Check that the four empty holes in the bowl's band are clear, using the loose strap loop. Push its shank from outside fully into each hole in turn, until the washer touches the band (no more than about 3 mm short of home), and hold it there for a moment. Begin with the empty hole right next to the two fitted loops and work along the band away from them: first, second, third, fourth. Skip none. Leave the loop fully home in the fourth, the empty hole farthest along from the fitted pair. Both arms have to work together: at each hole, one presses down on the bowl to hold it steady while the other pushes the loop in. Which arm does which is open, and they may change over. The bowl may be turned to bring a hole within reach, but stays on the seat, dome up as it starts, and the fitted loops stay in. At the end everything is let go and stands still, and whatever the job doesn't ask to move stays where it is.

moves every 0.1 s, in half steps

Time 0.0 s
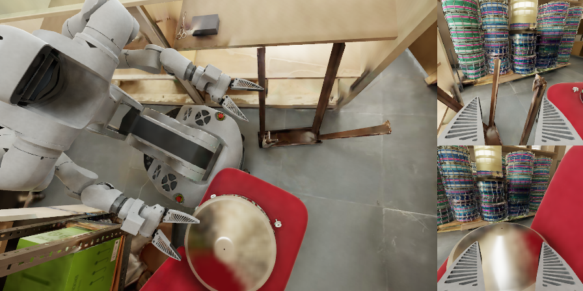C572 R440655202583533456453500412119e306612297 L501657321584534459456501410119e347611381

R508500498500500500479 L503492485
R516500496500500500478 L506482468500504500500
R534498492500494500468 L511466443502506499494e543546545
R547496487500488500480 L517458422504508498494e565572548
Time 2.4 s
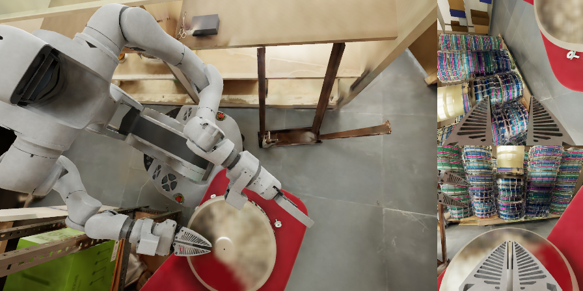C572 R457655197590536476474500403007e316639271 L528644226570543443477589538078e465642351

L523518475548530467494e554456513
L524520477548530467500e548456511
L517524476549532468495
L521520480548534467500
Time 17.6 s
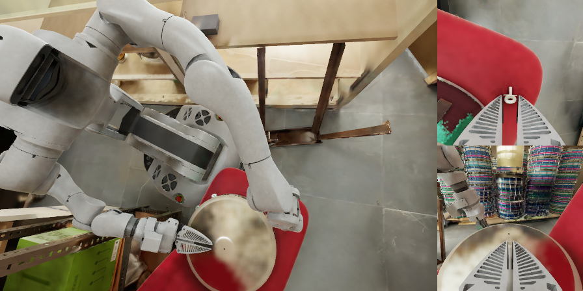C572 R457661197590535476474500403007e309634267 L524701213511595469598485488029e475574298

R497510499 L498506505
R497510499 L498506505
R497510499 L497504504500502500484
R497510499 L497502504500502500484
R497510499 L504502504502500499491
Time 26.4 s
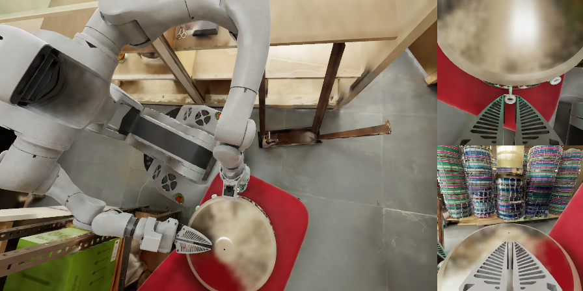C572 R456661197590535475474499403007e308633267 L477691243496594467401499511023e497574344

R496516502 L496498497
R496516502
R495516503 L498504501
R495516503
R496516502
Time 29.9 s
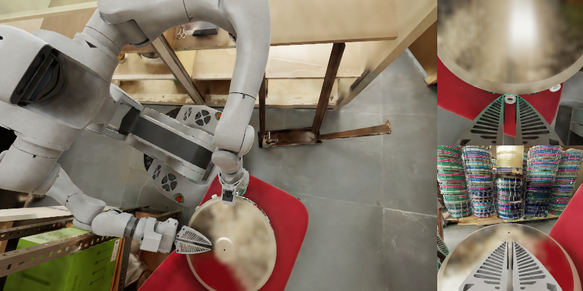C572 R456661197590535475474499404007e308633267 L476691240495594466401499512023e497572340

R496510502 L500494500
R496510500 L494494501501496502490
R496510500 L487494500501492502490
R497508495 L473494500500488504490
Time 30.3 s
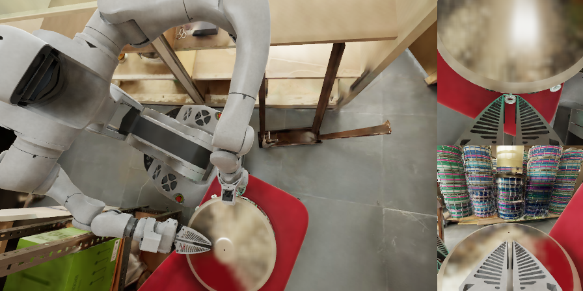C572 R455661197590535475474499403007e308633267 L475691240497594467400499507023e497572340

R495508491 L461496498499484507490
R497510490 L456496498500482509490e501500497
R500510491 L464496496499482507490e499500498
R500510491 L463494494497482508490
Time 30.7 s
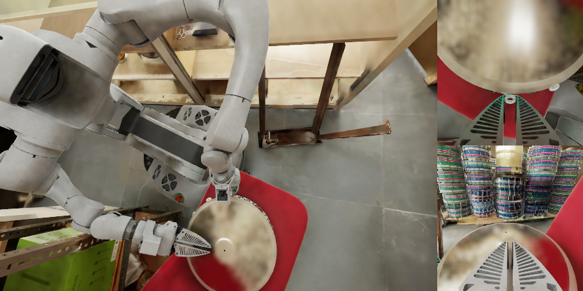C572 R455661194590535475474499404007e308634266 L468691240496594467400494494023e497573339

R498508492 L462496495498480510490
R499510494 L463498494500480509490
R501510493 L465498493499482507490
R501508493 L461496490497482508490
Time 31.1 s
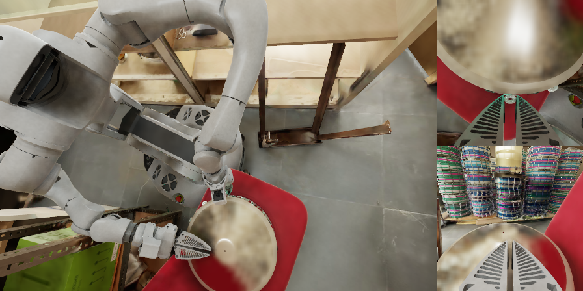C572 R455661192590535475474499404007e309635265 L463691239496594466403489481023e497575339

R500508491 L460496491498482510490
R501508493 L461496490498480510490e499492489
R503508492 L463496489497480508490e497484486
R500500500500500500500 L500500500500500500490
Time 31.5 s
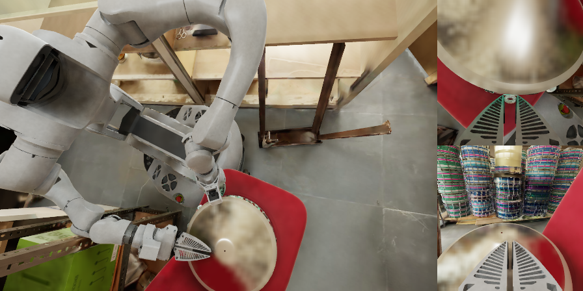C572 R455661192590535475474499404007e309635264 L457691238495593464406483469023e496575338

R500500500 L500500500500500500490
R500502504
R499502507
R501500506
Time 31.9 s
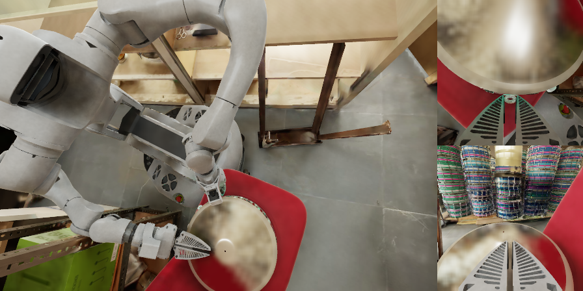C572 R455661193590536475474499404007e309635265 L457691238496593464406484469023e496575338

R500498500
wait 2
R505494506500504500500 L498500505
R508490512500506500500 L496500509
R509492513500506500500 L497500513
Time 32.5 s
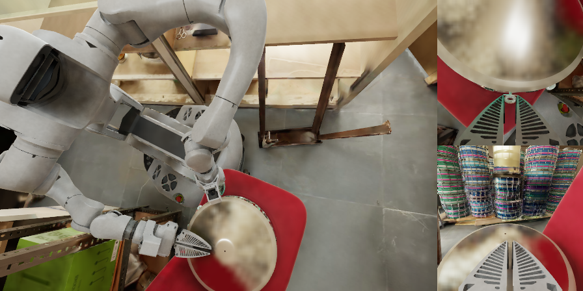C572 R456660194589536473471499404007e309635266 L456691239495593464406483469023e496574338

R508494512498508501500 L497500513e498474501
R508496512498508501500 L499502516e497468499
R510496511500506500500 L500496513
R510498511500506500500 L504496521499504498490
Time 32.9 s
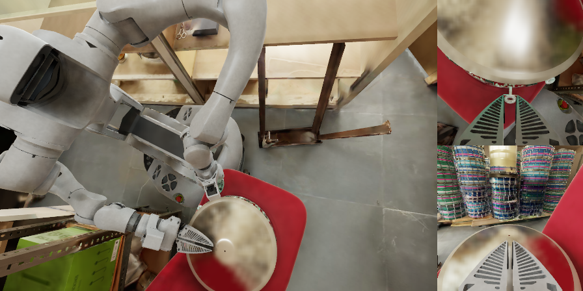C572 R458659197588536468466499406007e310635269 L455691242495593464406483469023e496571339

R510498511500508500500 L508498525498506496490
R504504507 L535500529499520494490e500466522
R496510502 L556500530502532490490e497456521
R493514499 L579496523502534486490
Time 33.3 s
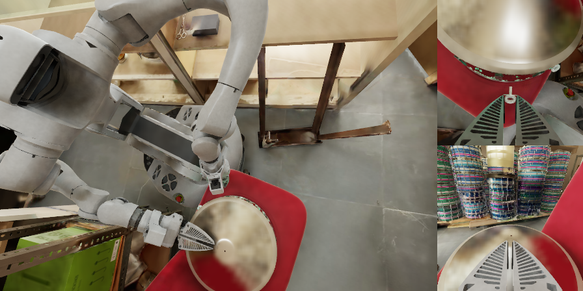C572 R458660198587535466464499407007e310634270 L461691247494593465402488485022e496566343

R492518502 L579498518502534486490
R495512503e488490495 L549498513501518493490
R495512503e488490495 L543500510502516495490
R493516504 L549500504500522491490
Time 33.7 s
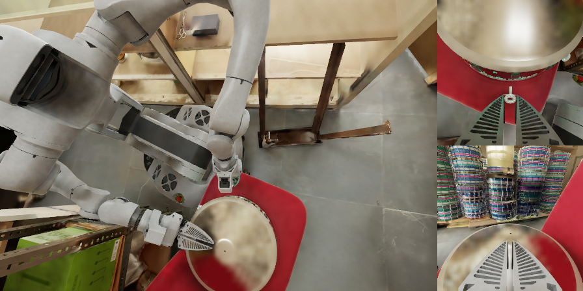C572 R457661198587535465464499407007e308633270 L471691249493594465400494502022e496563345

R493518504 L551500503500520491490
R495516503 L529500503500512496490
R495518503 L525500501503508496490
R493520504 L527500500502510495490
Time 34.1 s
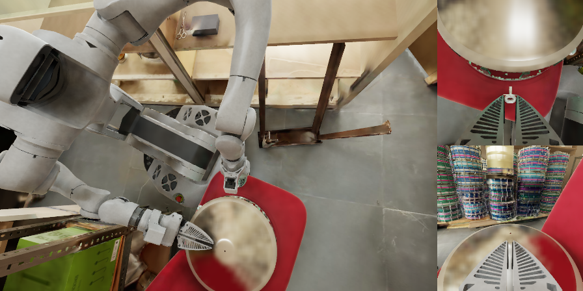C572 R457661198587534465463499407007e308632270 L477691248493594466401497511022e496562345

R493520504 L528500497500510496490
R493520504 L520502499501508497490
R495520503 L513502498
R495520503 L504502496
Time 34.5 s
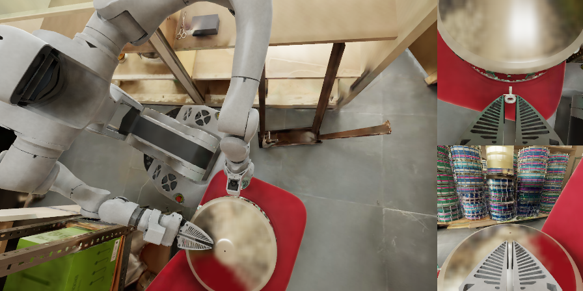C572 R457661198588534465463499407007e307632271 L479691247493594466401498515022e496561344

R495520503 L504502494
R495520503 L503502492
R495520503 L501500493
R495520503 L501500493
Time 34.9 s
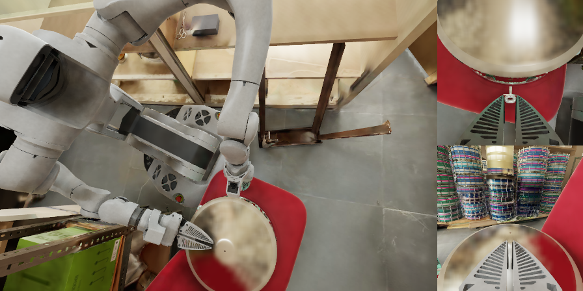C572 R457661198588534465463499407007e307632271 L479691245493594466401498516022e496561342

R495520503
R495520503
R495520503 L503498501
R495520503 L505498502
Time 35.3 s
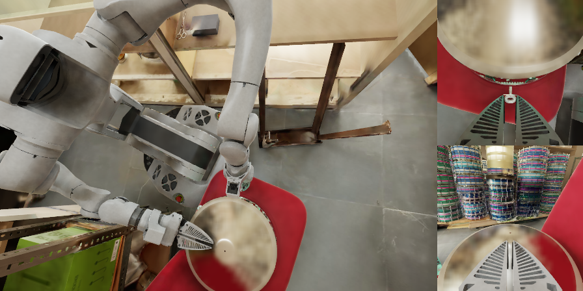C572 R457661198588534465463499407007e307632271 L479691245493594466401498516022e495561342

R495520503 L504500500
R495520503
R495520503
R495520503
R495520503
R495520503 L501498497
R495520503 L501498493501502497490
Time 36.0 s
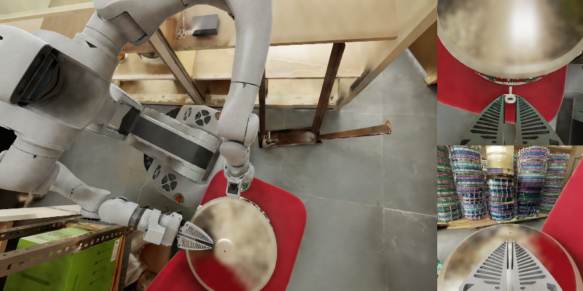C572 R457661198588534465463499407007e307632271 L479691245494594466401499516022e495561341

R495520503 L502498490
R495520503 L502498490
R495520503 L500498491
R495520503 L498498492
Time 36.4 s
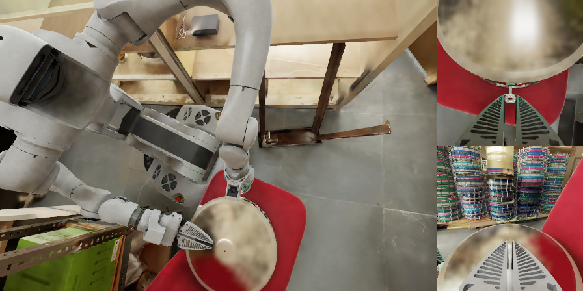C572 R457661198588534465463499407007e307632271 L480691243495594467401500516022e495561339

R495520503 L495500491
R495520503 L494500492
R495520503 L496502496
R495520503 L496500496
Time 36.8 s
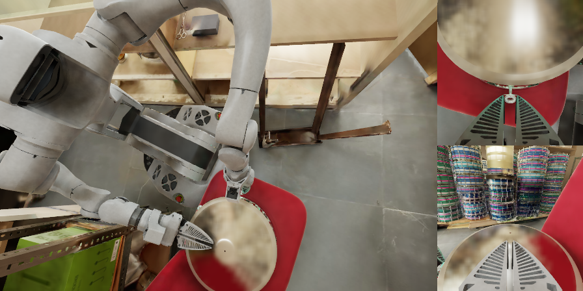C572 R457661198588534465463499407007e307632271 L480691242495594467401500516022e495561338

R495520503 L496498497
R495520503 L496498497
R495520503 L496498497
R495520503 L496498497
R495520503 L498498496
R495520503 L498498496
R495520503 L498498496
R495520503 L500500500
R495520503 L504502507
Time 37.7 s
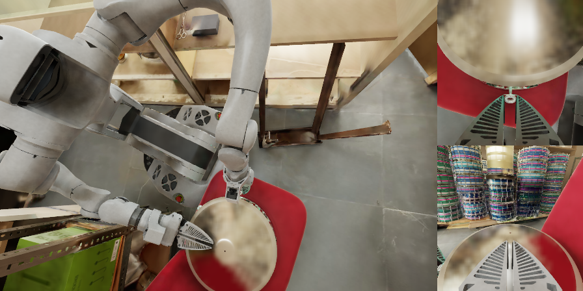C572 R457661198588534465463499407007e307632271 L479691242494594467401500516022e495561338

R495520503 L500502509
R496520504 L499502507
R495520503 L499502503
R495520503 L502502499
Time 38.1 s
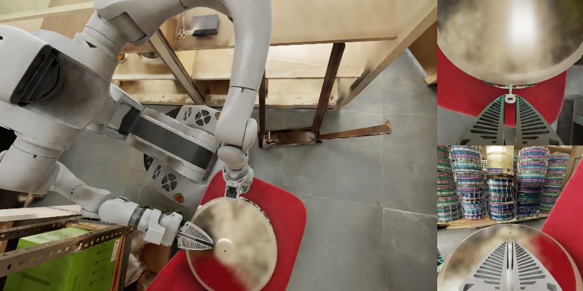C572 R457661198588534465463499407007e307632271 L479691242494594467401500516022e495561339

R495520503 L501502497
R495520503 L500502496
R495520503 L500502496
R495520503
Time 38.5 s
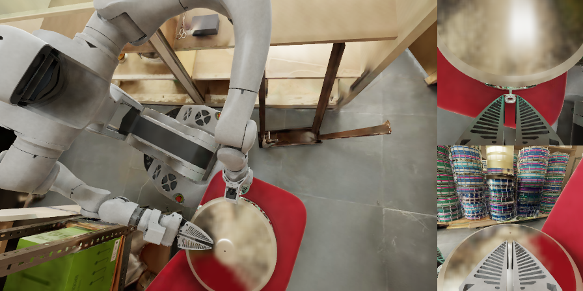C572 R457661198588534465463499407007e307632271 L479691242494594467401500516022e495561338

R495520503
R495520503
R495520503
R495520503
R495520503
R495520503
R495520503 L500500496
R495520503 L500500491498502501490
R495520503 L498500492
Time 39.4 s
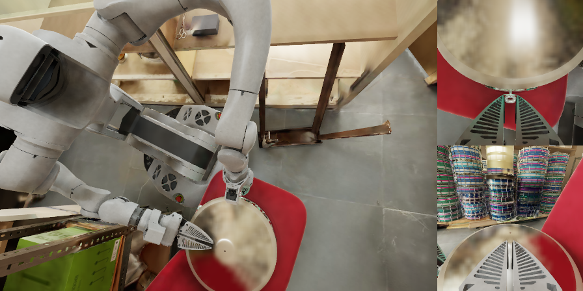C572 R457661198588534465463499407007e307632271 L479691240494594466401500517022e495561337

R495520503 L499498494499500498490
R495520503 L499496494499500494490
R495520503 L499498494
R495520503 L497498495
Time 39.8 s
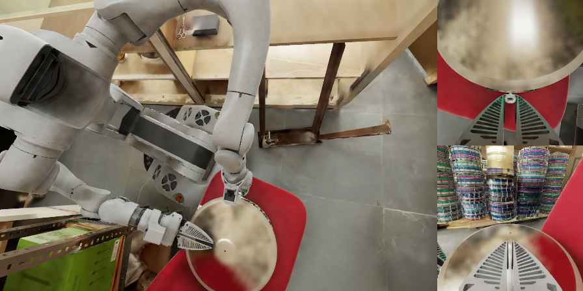C572 R457661198588534465463499407007e307632271 L479691240496594466401502517022e495561336

R495520503 L497498495501500502490
R495520503 L498500492501500506490
R495520503 L498500492
R495520503 L499498494
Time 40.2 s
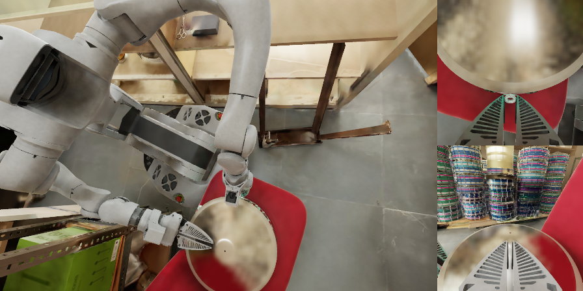C572 R457661198588534465463499407007e307632271 L478691239494594467401499516022e494561335

R495520503 L500498496
R495520503
R495520503
R495520503
R495520503
R495520503
R495520503
R495520503
R495520503
R495520503
R495520503
R495520503
R495520503 L502500504
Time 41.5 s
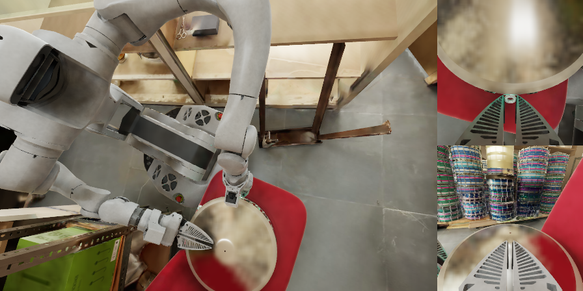C572 R457661198588534465463499407007e307632271 L478691239494594467401499517022e494561335

R493520504 L502500508
R493522504 L503500514
R493522504 L504500516
R493522504 L505502518
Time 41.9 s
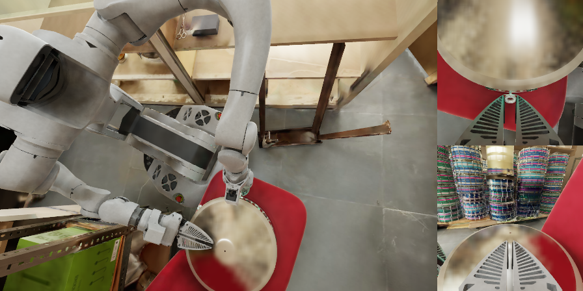C572 R457661198588533465463499407007e307632271 L479691240494594466401500517022e495561337

R493522504 L504504521
R493524504 L513502525501504502490
R492524502 L519502529501506502490
R492524502 L544502516500518500490
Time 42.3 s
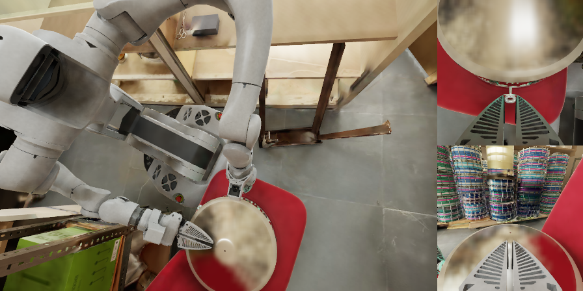C572 R457661198588533465464499407007e307632271 L482690243492594466403499522022e495560340

R492522502 L561504505502530499490
R492522502 L569502494503532501490
R492524502 L567500486503534501490
R492524502 L540502491502520499490
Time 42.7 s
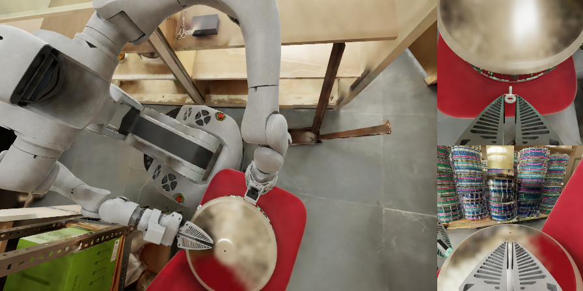C572 R457661198588533465464499407007e307632271 L494690241485594469410499543022e494559335

R492522502 L531502486500516500490
R492522502 L536504486501522502490
R492524502 L537506485503520501490
R492524502 L519508493502512499490
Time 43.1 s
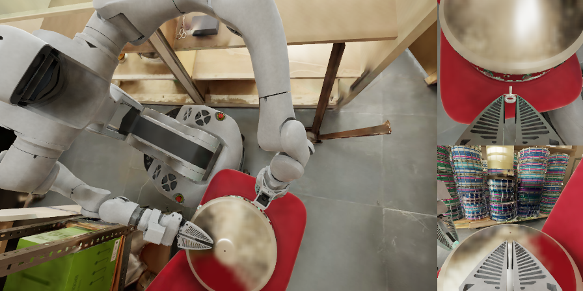C572 R457661198588533465464499407007e307631271 L501689238481594471416500555022e493560329

R492522502 L512508494502510499490
R492522502 L512508494503510501490
R492524502e493496490 L513508491503510501490
R492524502e493496490 L511510495502508499490
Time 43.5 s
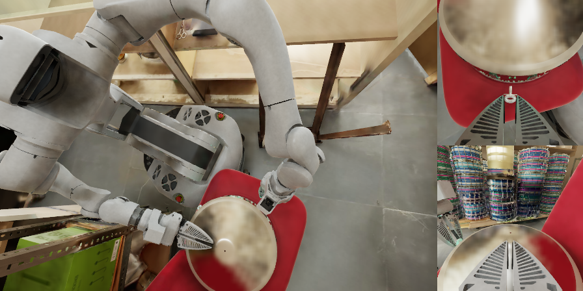C572 R457661198588533465464499407007e307631270 L503689235479594473420500561022e491562324

R492522502 L501510497
R492522502 L496508500
R492524502 L494508501
R494522501 L495506498
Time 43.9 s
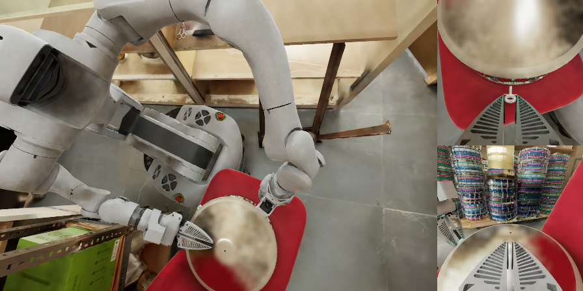C572 R457661198588533465464499407007e307631270 L503689233479594473422500562022e491563323

R494522501 L495506498
R492524502 L495506498
R492524502 L498506501
R494522501 L499506503
